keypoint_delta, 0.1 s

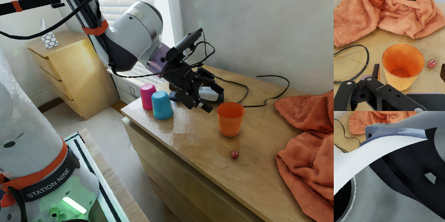R 92 327 424, 72 54 -44, -52 0 -86, 89. Camera 438, -10 62 78, 99 16 0

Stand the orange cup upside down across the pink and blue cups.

R501505503500498501501498501
